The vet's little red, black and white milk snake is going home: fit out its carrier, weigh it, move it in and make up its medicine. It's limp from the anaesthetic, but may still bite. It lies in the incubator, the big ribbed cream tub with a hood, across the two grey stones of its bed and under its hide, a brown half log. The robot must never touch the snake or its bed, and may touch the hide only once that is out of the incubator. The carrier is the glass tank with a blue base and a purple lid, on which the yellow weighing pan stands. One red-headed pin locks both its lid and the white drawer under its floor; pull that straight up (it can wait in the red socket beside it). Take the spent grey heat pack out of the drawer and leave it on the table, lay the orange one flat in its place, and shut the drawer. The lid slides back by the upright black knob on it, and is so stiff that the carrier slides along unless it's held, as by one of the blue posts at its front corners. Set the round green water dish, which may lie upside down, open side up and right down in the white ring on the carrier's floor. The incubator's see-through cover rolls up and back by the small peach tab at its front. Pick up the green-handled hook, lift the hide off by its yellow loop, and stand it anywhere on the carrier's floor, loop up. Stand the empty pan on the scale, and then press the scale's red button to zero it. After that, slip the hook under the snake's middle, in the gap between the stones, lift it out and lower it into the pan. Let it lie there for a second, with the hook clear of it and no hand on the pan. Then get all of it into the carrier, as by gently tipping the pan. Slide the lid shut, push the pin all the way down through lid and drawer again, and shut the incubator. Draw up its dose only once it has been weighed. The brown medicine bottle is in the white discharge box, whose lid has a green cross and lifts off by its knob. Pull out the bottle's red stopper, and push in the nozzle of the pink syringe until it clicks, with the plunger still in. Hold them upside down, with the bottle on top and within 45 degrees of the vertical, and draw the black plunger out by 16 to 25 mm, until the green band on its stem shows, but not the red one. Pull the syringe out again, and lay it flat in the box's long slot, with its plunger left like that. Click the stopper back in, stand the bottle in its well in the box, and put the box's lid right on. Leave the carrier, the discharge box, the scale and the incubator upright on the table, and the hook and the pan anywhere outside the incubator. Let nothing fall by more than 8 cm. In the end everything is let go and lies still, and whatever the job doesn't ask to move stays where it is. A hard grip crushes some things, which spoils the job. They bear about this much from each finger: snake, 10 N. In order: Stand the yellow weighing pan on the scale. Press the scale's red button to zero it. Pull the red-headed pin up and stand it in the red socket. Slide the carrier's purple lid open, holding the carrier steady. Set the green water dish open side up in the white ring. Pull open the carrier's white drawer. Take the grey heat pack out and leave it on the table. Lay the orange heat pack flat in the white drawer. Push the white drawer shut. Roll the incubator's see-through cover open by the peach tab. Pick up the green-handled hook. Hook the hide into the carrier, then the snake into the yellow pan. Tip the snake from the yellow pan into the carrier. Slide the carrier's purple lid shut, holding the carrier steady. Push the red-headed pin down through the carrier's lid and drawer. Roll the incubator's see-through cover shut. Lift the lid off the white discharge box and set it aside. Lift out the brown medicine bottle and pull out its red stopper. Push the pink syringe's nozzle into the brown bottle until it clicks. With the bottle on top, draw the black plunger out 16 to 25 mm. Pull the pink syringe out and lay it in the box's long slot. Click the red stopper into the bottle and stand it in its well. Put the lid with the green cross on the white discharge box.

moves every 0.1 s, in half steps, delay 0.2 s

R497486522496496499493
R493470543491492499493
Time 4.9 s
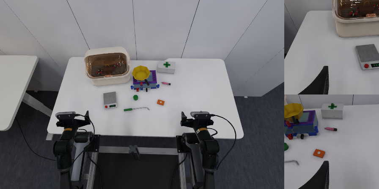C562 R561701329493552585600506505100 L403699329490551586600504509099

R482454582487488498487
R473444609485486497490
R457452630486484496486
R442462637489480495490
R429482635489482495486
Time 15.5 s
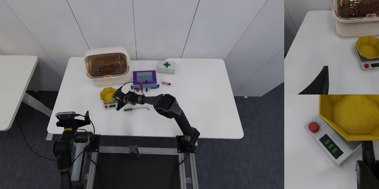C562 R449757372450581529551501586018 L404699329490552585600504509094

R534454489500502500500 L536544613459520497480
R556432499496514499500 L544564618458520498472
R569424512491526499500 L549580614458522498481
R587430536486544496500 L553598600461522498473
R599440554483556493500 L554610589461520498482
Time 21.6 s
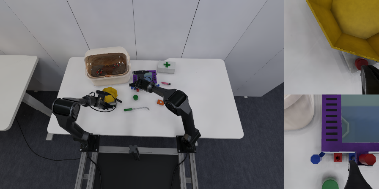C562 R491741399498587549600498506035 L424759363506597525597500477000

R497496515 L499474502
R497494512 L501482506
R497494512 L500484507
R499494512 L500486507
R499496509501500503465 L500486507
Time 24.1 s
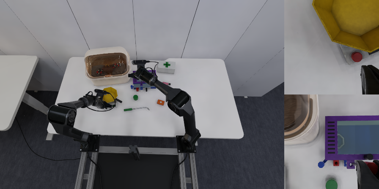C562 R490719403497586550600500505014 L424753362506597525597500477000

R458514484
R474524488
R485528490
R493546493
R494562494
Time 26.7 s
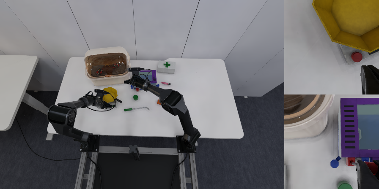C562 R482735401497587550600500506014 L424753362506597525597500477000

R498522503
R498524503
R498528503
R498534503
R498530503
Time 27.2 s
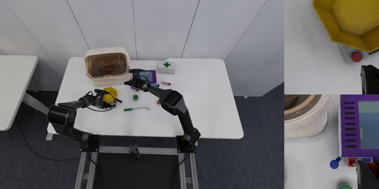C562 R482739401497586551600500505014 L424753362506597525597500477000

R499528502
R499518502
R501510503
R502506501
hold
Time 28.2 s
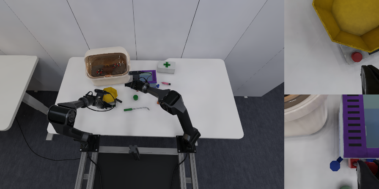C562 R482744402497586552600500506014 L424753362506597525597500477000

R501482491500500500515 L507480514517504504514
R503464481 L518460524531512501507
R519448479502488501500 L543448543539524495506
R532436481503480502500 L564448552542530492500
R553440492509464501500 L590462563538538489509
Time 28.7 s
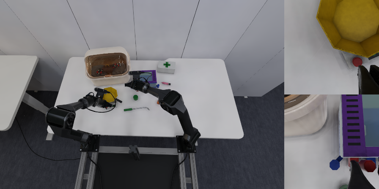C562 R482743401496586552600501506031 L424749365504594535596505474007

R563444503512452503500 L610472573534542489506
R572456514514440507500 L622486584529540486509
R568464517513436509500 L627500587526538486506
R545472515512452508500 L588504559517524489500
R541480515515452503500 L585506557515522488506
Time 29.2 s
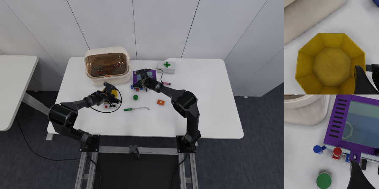C562 R496734399477583550592503538031 L445743380523582553587508451020

R537488513517452499500 L592508561514520486506
R529490510517460499500 L576506548513516487500
R527494511515462503500 L570504542513514484506
R522500510513460506500 L567504540513514484506
R511496505511468505500 L560502535510514485505
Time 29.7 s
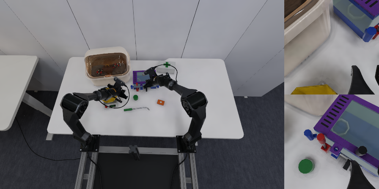C562 R504734401461580546578501563031 L459745391534575556581507441029

R505494503507480504500 L550500526510512485500
R497496498501492503500 L533498512505508489500
R494498494 L520500506503504492500
R496500495 L512500503
R498500496 L509500501
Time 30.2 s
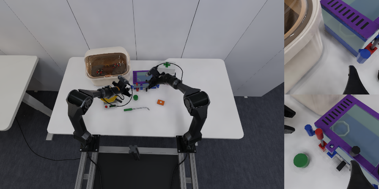C562 R506734403453577544568499573031 L466746396542570557577506437033

R497498498 L509500501
L509500501
L507500500
L504500501
hold
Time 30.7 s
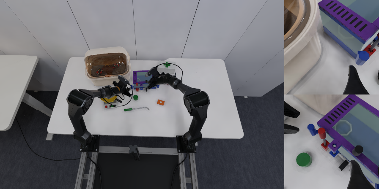C562 R505734402453577543568501573031 L467746396543569557577505436033

hold
hold
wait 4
R487518508 L512514511497504498500
R473534516 L524526521493508496500
R470540521 L527530525492510497500
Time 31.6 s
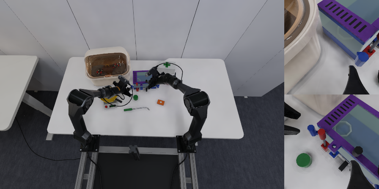C562 R505734403452577543568501573031 L467746397544569557577504436033

R470536521 L523528523494508498500
R476526518 L514524519
R480518516 L511520517
R486510510 L505512511
R490502508 L500504507
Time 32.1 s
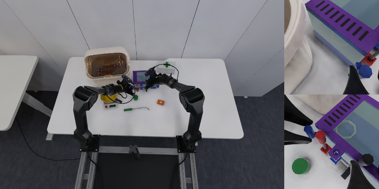C562 R501742406453577542568502573031 L473752401548571552574500432033

R494498506 L498500503
R495498504 L496500502
R496498502 L496500502
R496498502 L496500502
R497500501503500499469 L496500502502500501466
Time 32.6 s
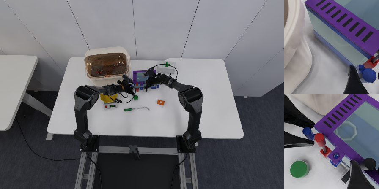C562 R500742407453577543568501573031 L473753401548571552574499433033

R497500501503500499469 L496500502502500501466
R498502499500500500482 L497500501500500500481
R498502499500500500487 L498500499500500500485
R498502499500500500487 L498500499500500500484
R499502497500500500487 L501500498500502500484
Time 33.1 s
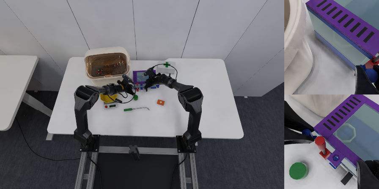C562 R499742407453576544568500573014 L473753402548570552574500433016

hold
hold
R500500514
R502500530
R503500543
R504500551
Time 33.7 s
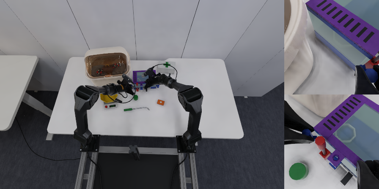C562 R499742407452576544568500574014 L473753402548570553574500433016

R507498555 L505500496
R507498555 L505500496
R508498553 L505500496
R508498553 L505500496
R508498553 L504500498
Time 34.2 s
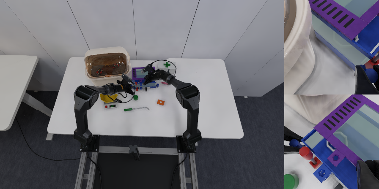C562 R498742417452576543567500574014 L472753402548570553575499433016

R508498553 L504500498
R509498552 L504500498
R509498552 L504500498
R510498550 L502500497
R510498550 L502500497
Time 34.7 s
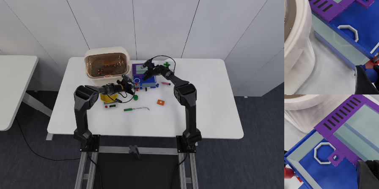C562 R497742426452576543567500574014 L472753402548570553574499433016

R511498541 L502500497
R511498531
R511498519
R513498513
R512500511
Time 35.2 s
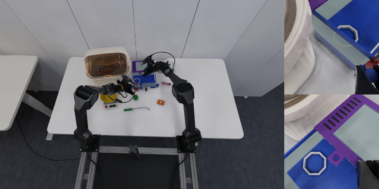C562 R497742433452576543567500574014 L472753402548570553575499433016

R513500509
R513498509
R512500508
R512500508
R508500506
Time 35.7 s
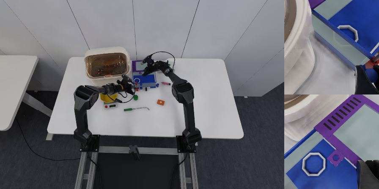C562 R497742433452577543567500575014 L472753402548570553575499433016

R508500503
R508500503
R506500502
R506498502
R506500502
R505500503
R505500503
R505500503
R505500503
R505500503
R503500502
R503500502
R503500502
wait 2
R503498495
R502498489502502501490
R502498489
R500498493
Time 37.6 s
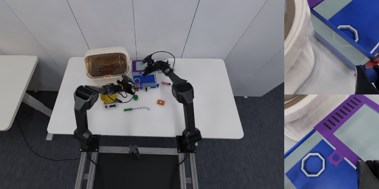C562 R498742433452577543567500574014 L473753402548570552574499433016

R498498496 L498500503
R495498497 L497500505
R497498498 L497500505
R495498497 L497500505
R495498497502498501523 L497500505500498500520
R495498497502498501523 L498500503500498500520
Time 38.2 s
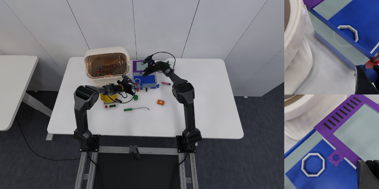C562 R498742433453577543568500574014 L473753401548570552574499432016

R495498497501498498518 L497500505500498500516
R486496493502492497500 L489500509500494500500
R482494491502492497500 L486500510498492499500
R484496492502492497500 L488500511498494499500
R487496491502492497500 L490502508
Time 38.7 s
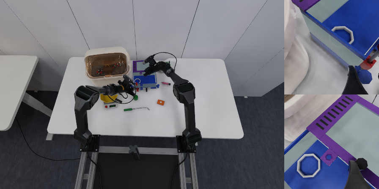C562 R500742434453576545571502571035 L475752401549570552572500431035

R500482486501494498500 L481486492
R516468479 L474470478
R522464478 L478462461
R525468481 L484464451503498499500
R522480486 L498484446504496498508
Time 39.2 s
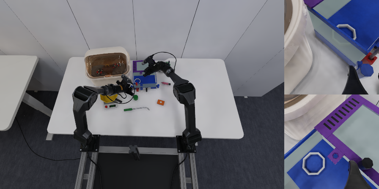C562 R499739431452576544568500573035 L472750399549570552573499432035

R519488489 L510500442506496499508
R514494493 L522522435508496496512
R511498495 L529536431510496492509
R509500497 L523540436510496492510
R509502497 L518542445509496494506
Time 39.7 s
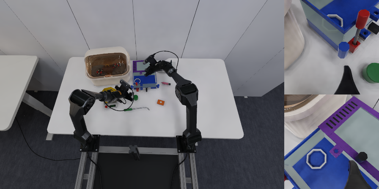C562 R501735429452576544567499574035 L472750387548569554575499434048

R509502497 L509528461508496496500
R506502499 L508516474507498497500
R504500501 L504506486
L504504491
L504502493
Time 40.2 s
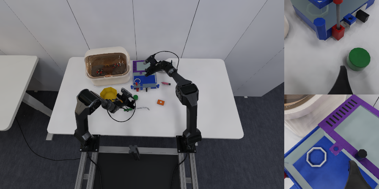C562 R502735429452576544568500574035 L474757378549564559577500437056

L503502495
L503502495
L502502494
L503502495
L502500497
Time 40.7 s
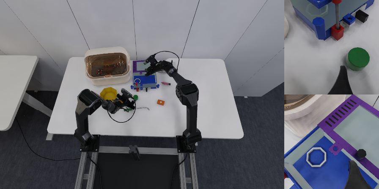C562 R502735429452576544568500573035 L474757378549564559577500436056

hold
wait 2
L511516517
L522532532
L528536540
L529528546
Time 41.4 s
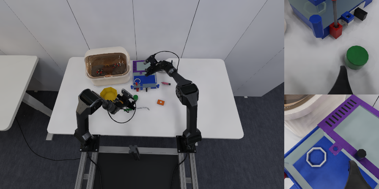C562 R502735429452576544568500573035 L475759378549565559577500436056

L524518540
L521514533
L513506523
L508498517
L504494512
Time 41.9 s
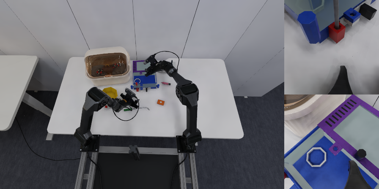C562 R502735429452576544568500573035 L479766383548565558577500436056

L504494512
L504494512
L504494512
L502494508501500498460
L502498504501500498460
